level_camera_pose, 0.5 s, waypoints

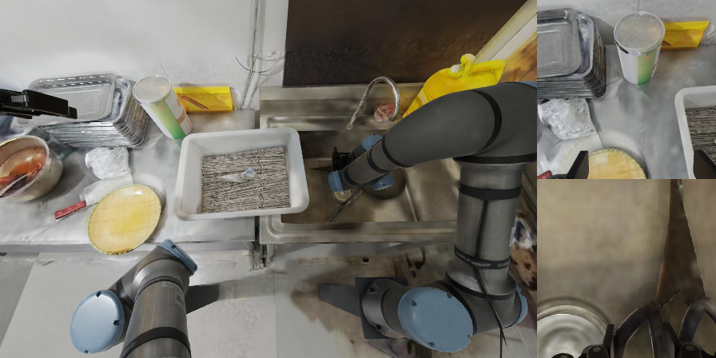R 337 953 460, -15 99 6, 5 -5 100, 44. L -431 329 298, 0 87 49, 100 1 -1, 88. Camera 757, -1 91 42, 100 1 0
R584738365485599506505495600044 L392582324500587549600501499088

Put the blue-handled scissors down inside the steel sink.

R584742365485599506504495600004
